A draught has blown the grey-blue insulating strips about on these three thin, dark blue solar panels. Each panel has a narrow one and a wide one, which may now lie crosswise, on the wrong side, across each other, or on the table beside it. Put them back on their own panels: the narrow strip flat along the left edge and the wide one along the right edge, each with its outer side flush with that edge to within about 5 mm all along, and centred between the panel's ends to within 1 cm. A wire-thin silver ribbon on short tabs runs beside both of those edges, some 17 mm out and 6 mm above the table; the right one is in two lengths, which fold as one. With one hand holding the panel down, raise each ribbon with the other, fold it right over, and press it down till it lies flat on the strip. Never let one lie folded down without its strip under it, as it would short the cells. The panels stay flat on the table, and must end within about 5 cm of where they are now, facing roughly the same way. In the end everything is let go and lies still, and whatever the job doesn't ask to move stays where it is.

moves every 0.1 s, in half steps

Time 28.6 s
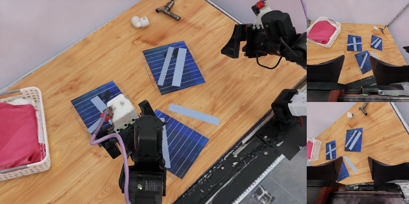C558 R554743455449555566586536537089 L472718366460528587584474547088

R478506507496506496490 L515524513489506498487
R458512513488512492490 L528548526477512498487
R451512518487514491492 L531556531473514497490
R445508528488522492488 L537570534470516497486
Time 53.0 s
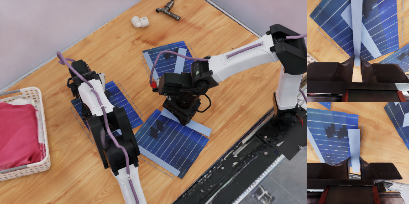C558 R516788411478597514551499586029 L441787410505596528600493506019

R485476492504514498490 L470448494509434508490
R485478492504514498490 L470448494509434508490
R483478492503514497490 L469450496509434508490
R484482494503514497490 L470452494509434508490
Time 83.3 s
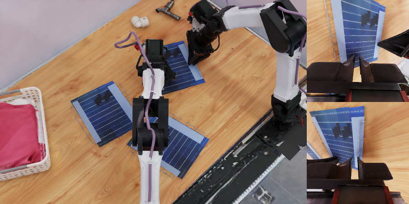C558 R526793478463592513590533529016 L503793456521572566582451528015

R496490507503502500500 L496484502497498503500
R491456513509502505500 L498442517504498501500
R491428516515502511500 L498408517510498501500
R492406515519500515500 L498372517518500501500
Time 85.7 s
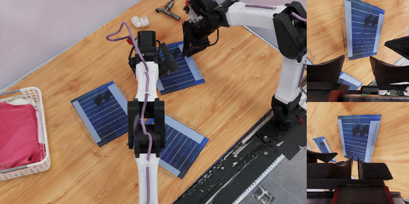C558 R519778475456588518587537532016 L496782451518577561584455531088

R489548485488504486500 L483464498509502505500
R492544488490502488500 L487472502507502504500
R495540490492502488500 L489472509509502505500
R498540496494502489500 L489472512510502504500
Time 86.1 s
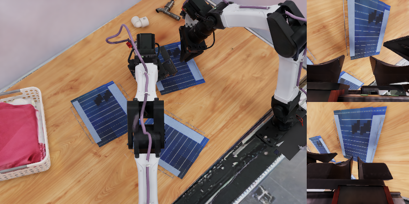C558 R517781472459590515588535531016 L496785449518579559584457532088

R500542500495502490500 L489478512510502504500
R501544501495502490500 L489480512510500504500
R503546503495502490500 L489478515510500504500
R503546503497502492500 L490474520511500502500
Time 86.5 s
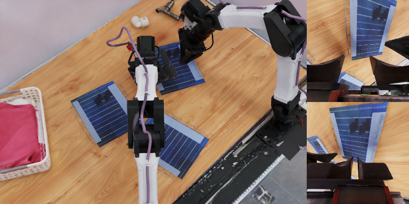C558 R517784472461591513589534530016 L496788448518580557584458533088

R502544504497502494500 L488472522513500504500
R500544503497502494500 L488470522513500504500
R501540501497502494500 L490464523514500502500
R504540501497502494500 L488464522514500502500
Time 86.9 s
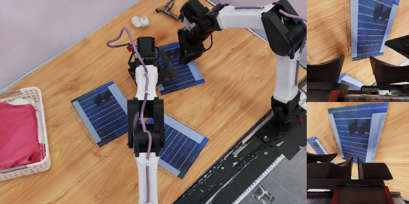C558 R517786473461591513589534530016 L496789448518580557584458533088

R506536500497502494500 L490462520514500502500
R506534500498502493500 L490464520513500504500
R507534498498502493500 L491464519513500504500
R507534498498500493500 L491464519513500504500
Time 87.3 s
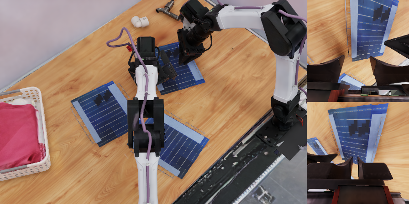C558 R517786473461591514590534529016 L495789449517580558585458533088

R507532495497500494500 L490464517511500502500
R507524495497500494500 L492466515511502502500
R503512497 L492468512509500502500
L493468510507500501500
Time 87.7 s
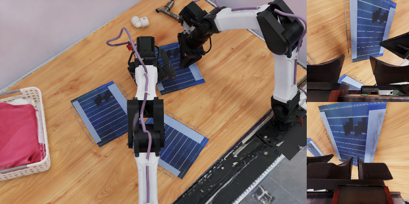C558 R518790472464592512591532528016 L495789450517579559585458532088

L495470509506500500500
L498470509506500500500
L500472506
L501480501
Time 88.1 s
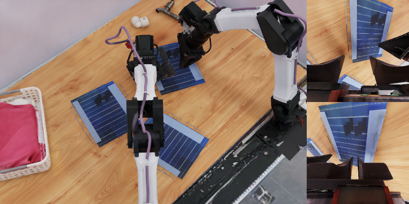C558 R518790472464592512591531529016 L494787451516578560585458531088

L504484498
L503484497
L503488497
L503494497
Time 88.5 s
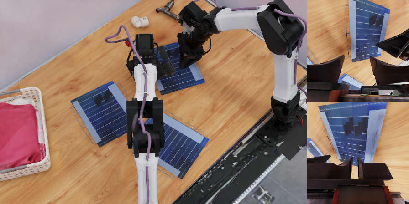C558 R518790472464592512591531529016 L494785451516577562585457530088

L503500497
L503506497
L503508497
L503508497
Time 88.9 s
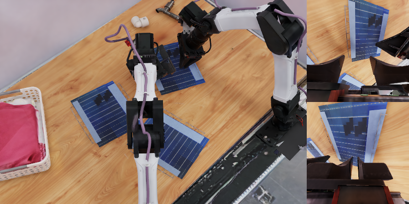C558 R518790472464592512591531529016 L494784451516577562585457530088

L503508497
L503508497
L501508499
L501508499
L501508499
R500508500 L499520499
R500518500 L494532500
R500524500 L494540500
R500530500 L497546500
R504534498 L497552500
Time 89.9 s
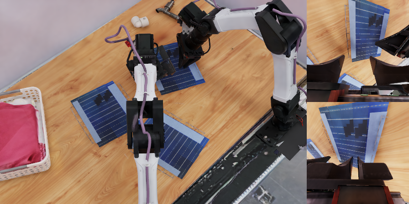C558 R517792473463592513590532529016 L494785451516577562585457530088

R507536495 L497554500
R508538494 L497558500
R508536494 L497562500
R505530494 L496558499
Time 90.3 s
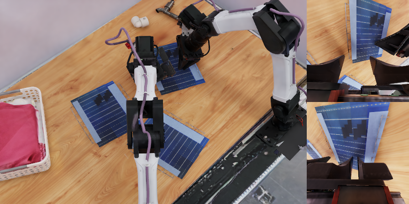C558 R517794473463592513590532529016 L494787451516577562585457530088

R507528495 L497552500
R508528494 L497552500
R508528494 L497554497
R510528492 L498558496496500499489
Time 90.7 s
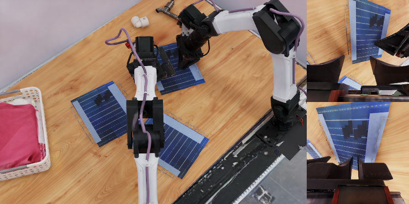C558 R516794473463592514590532529016 L494788452516576563585457529087

R510528492 L498560496494500500489
R510524492 L498560496493500499481
R510522492 L498556496496500499488
R510522492 L500558497496500499481
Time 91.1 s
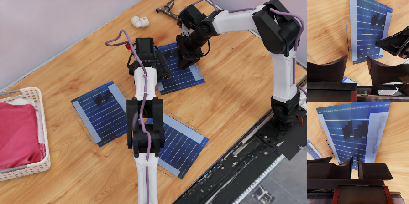C558 R516794473463592514590532529016 L494789452516576563585457530065

R510522492 L500556497496500499488
R510522492 L503554497496500499481
R510522492 L503548497496500499488
R510522492 L504538496493500499492
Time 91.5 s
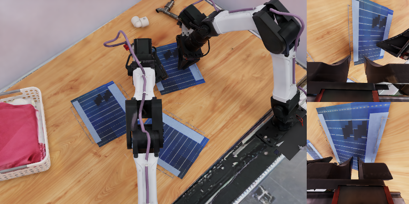C558 R516794473463592514590532529016 L493789452516575564585457530044

R510522492 L505530494493502499500
R510522492 L505522494493500499500
R510522492 L507518495493502499500
R510522492 L506510497
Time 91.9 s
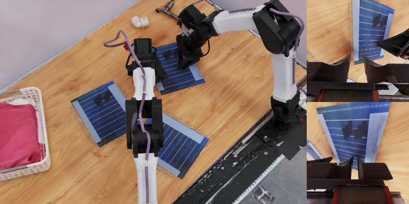C558 R516794473463592514590532529016 L493789451516576563585457531044

R510522492 L506508500
R510522492 L507508498
R510522492 L511508497
R510522492 L511512497
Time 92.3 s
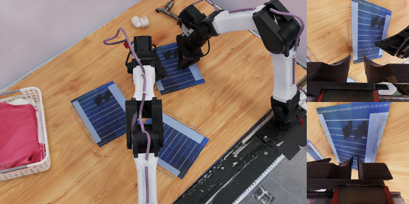C558 R516794473463592514590532529016 L493787452516576563585457531044

R510522492 L510514498
R510522492 L510518498
R510522492 L510520498
R510522492 L510520498
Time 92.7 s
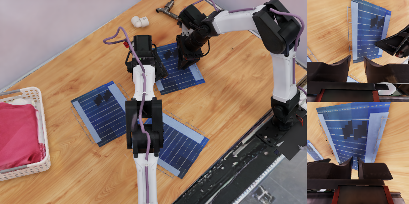C558 R516794473463592514590532529016 L493786452516576563585457531044

R510522492 L510520498
R510522492 L510520498
R510522492 L507520498
R510522492 L504520498
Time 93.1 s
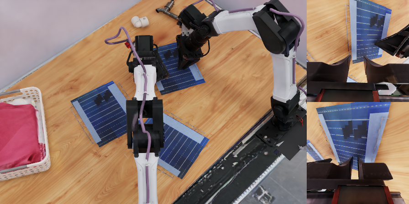C558 R516794473463592514590532529016 L494788452516577562585457530044

R510522492 L501514499
R510522492 L499504499
R510522492
R510522492 L499494501
R510522492 L499494501
R510522492 L499496501
R510522492 L499496501
R510522492 L499496501
R510522492 L500496500
R510522492 L499496501
R510522492
R510522492 L499488501503498500500
R510522492 L499480501
R510522492 L499482501
R510522492 L499482501
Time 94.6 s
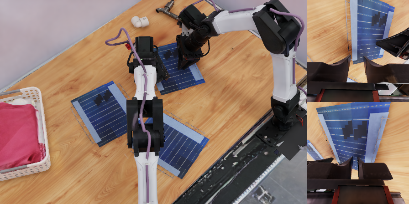C558 R516794473463592514590532529016 L494789452517578561585458531044

R510522492 L500482503504500501515
R510522492 L501482501506500500515
R510522492 L501486501504500501526
R510522492 L504488501503500500516
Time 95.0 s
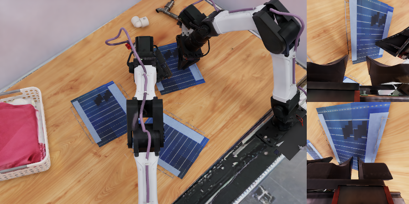C558 R516794473463592514590532529016 L495789452518577561585457530068

R510522492 L503498500501500501525
R510522492 L497512497497498503515
R510522492 L496512496497498503510
R510522492 L496520496
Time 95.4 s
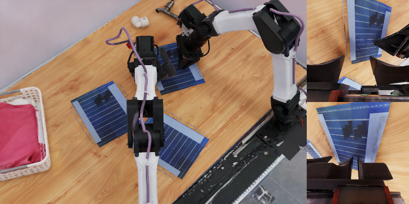C558 R516794473463592514590532529016 L495788452518577561585456529088

R510522492 L496526496
R510522492 L496528496
R510522492 L497528497
R510522492 L497528497
R510522492 L498530496
R510522492 L498532496494498503500
R510522492 L501534496494498503489
R510522492 L503536494494498503489
R510522492 L504536496494500503481
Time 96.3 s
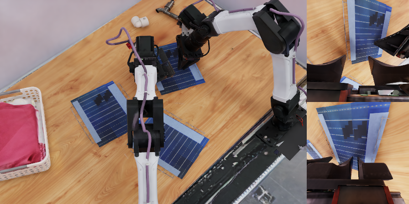C558 R516794473463592514590532529016 L495788452518577561585456530076

R510522492 L507536495494500503488
R510522492 L510536495496502502482
R510522492 L517532496496504499489
R510522492 L520528496497504497492
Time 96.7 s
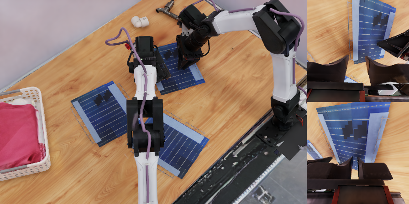C558 R516794473463592514590532529016 L493789451515578561586459532058

R510522492 L525526499498506496500
R510522492 L525526499498506496500
R510522492 L525526499498506496500
R510522492 L525526499498506496500
R510522492 L525526499498506496500
R510522492 L525524499498506496500
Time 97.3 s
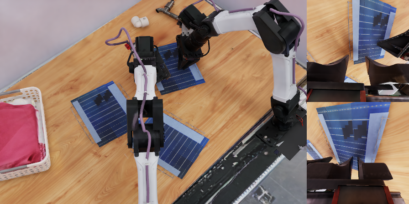C558 R516794473463592514590532529016 L493789451514578561586459532057

R510522492 L525524499498506496500
R510522492 L524520500498506496500
R510522492 L523520499498504496500
R510522492 L523520499498504496500
R510522492 L523520499498504496500
R510522492 L523520499498506496500
R510522492 L523520499498504496500
R510522492 L523520499498504496500
R510522492 L523520499498504496500
R510522492 L523520499498504496500
R510522492 L523518499498504496500
R510522492 L524528497498504496500
R510522492 L524538495496504496500
R510522492 L524542495494504495500
R510522492 L524546495493504496500
R510522492 L524546495493504496500
R510522492 L524544495493504496500
R510522492 L524544495493504496500
R510522492 L524544495493504496500
R510522492 L522534496496504496500
R510522492 L524524497498504496500
R510522492 L524514500501504496500
R510522492 L523504502501504496500
R510522492 L523498502504506496500
R510522492 L524492503504506496500
R510522492 L524488503504506496500
R510522492 L524486503506504497500
R510522492 L523486505506504497500
R510522492 L523486505507504495500
R510522492 L523486505506506497500
R510522492 L524486503506506497500
R510522492 L524486503506504497500
R510522492 L523486505506504497500
R510522492 L523486505506504497500
R510522492 L523486505507506495500
R510522492 L523486505507506495500
R510522492 L524486503506504497500
R510522492 L524486503506504497500
R510522492 L524486503506504497500
R510522492 L523486505507506495500
R510522492 L523480505507504495500
R510522492 L524474506508504497500
R510522492 L524470506510504495495
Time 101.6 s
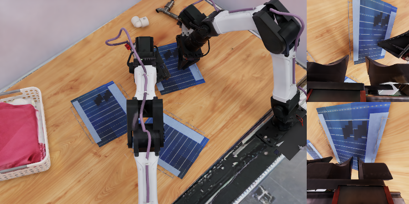C558 R516794474463592514590532529016 L493790451514578560586460532057

R510522492 L523466507510504495495
R510522492 L524472506510506495500
R511522491 L526474504508506494500
R511522491 L526478504507506495500
R511522491 L526480504507506495500
R511522491 L526480504507506495500
R511522491 L526480504507506495500
R511522491 L526480504507506495500
R511522491 L526480504507506495500
R511522491 L526480504507506495500
R511522491 L526480504505506494500
R511522491 L526480504507506495500
R511522491 L526480504507506495500
R511522491 L526480504507506495500
R511522491 L526480504505506494500
R511522491 L526480504505506494500
R511522491 L526480504507506495500
R511522491 L526480504507506495500
R511522491 L524474506508506494500
R511522491 L526468507508506494500
R511522491 L526466507510506495500
R511522491 L526464507510506495500
R511522491 L526464507510506495500
R511522491 L526464507510506495500
R511522491 L526464507510506495500
R511522491 L526464507510506495500
R511522491 L526466507510506495500
R511522491 L526466507510506495500
R511522491 L526466507510506495500
R511522491 L526464507510506495500
R511522491 L526464507510506495500
R511522491 L526466507510506495500
R511522491 L526464507510506495500
R511522491 L526464507510506495500
R511522491 L526466507510506495500
R511522491 L526464507510506495500
R511522491 L526464507510504495500
R511522491 L524466506508504494500
R511522491 L524464506508504494500
R511522491 L500500500500500500500
R511522491
R511522491
R511522491
R511522491
R511522491
R511522491
R511522491
R511522491
R511522491
R511522491
R511522491
R511522491
R511522491
R511522491
R511522491
R511522491
R511522491
R511522491
R511522491 L503500497499500499506
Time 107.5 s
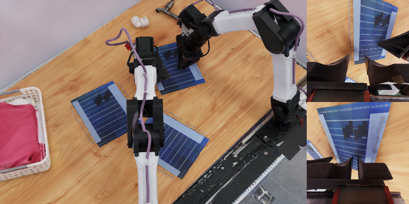C558 R516794474462592514590533529016 L493790451514578561586460532054

R511522491 L505502494497502500506
R511522491 L510504492496502499508
R511522491 L509506487494502500500
R511522491 L512506487494502500500
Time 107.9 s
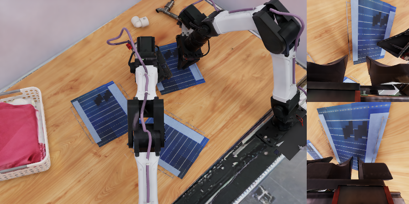C558 R516794474462592514590533529016 L494789452514578561586460531063

R511522491 L516508485493502499500
R511522491 L521508486493504499500
R511522491 L525508485494504500500
R511522491 L525506487496506499500
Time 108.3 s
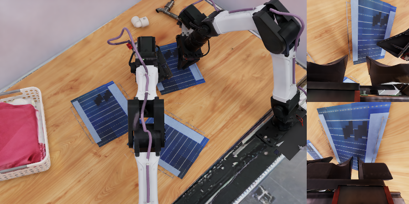C558 R516794474462592514590533529016 L494789452513578561587461531063

R511522491 L526504492496506499500
R511522491 L524500497500506497500
R511522491 L521498503503504497500
R511522491 L520496505503504497500
R511522491 L519494509504504496493
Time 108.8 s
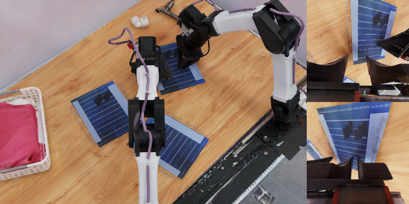C558 R516794474462592514590533529016 L494789452513578561587462531062

R511522491 L515492513507504495493
R511522491 L515490516508502494494
R511522491 L515488519511502494494
R511522491 L511486524512502492494
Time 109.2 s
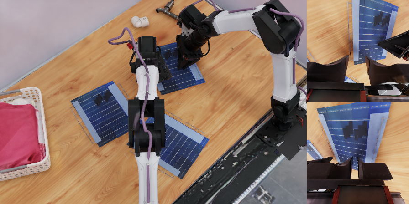C558 R516794474462592514590533529016 L493790451511579561588463531056

R511522491 L514484523512502492500
R511522491 L515484525512504492500
R511522491 L515484525512504492500
R511522491 L517484523512504492500
R511522491 L517484523512504492500
R511522491 L515484525512504492500
R511522491 L515484525512504492500
R511522491 L517484523512504492500
R511522491 L517484523512504492500
R511522491 L515484525512504492500
R511522491 L517484523512504492500
R511522491 L515484525512504492500
R511522491 L517484523512504492500
R511522491 L515456528518504492500
R511522491 L516426530524504492500
R511522491 L516408530526504492500
R511522491 L516388533532504491500
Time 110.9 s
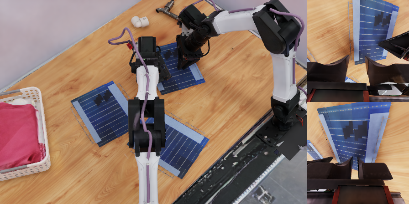C558 R516794474462591514590533529016 L493790451511579561588463531054

R511522491 L516382533532504491494
R511522491 L516378533532504491494
R511522491 L497400521524498497489
R511522491 L461426513514490502492
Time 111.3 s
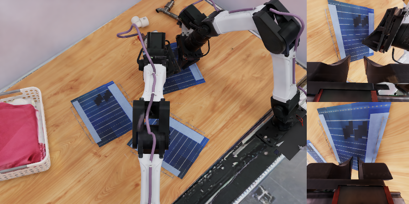C558 R516794474462591514590533529016 L504782455522571567587455519043

R511522491 L441444511512484505495
R512522490 L432448509510484507500
R511522491 L432448509510484507500
R511522491 L432450506507484507500
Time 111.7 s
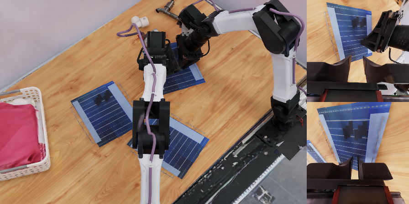C558 R516794474462591514590533529016 L503780456522569569587454519041

R511522491 L438460503505484507500
R511522491 L453478501502488507500
R511522491 L477508495495492506516
R511522491 L493534493490496505516
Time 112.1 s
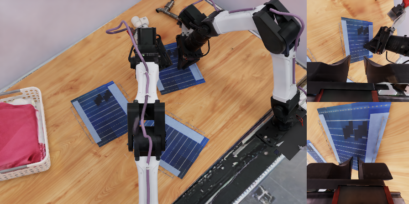C558 R516794474462591514590533529016 L496774457517566573586454522051

R511522491 L498548493487498505527
R511522491 L500560492486498504516
R511522491 L499570489483498504527
R511522491 L499578489482498502517
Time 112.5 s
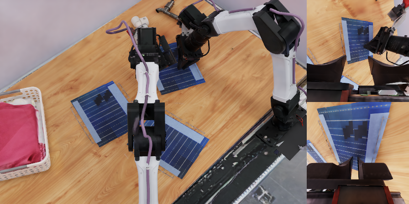C558 R516794474462591514590533529016 L496774457517566573586454522082

R511522491 L499584489480498504512
R511522491 L499588489479498502500
R512522490 L499592486479498502500
R511522491 L499590486479498502500
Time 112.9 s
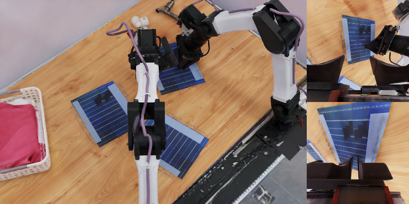C558 R516794474462591514590533529016 L496777457517568572586455523088

R511522491 L501580487480498504500
R511522491 L499580486480498504500
R511522491 L499582486480498504500
R511522491 L499578486482498502500
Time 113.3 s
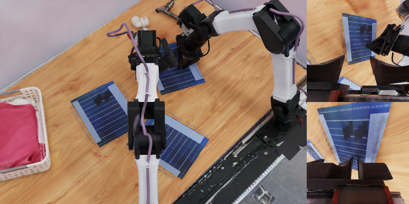C558 R516794474462591514590533529016 L496779457517569571586455524088

R512522490 L499574486482498502500
R511522491 L501570487483498504500
R511522491 L501570487483498504500
R511522491 L499570486483498504500
R512522490 L501570487483498504500
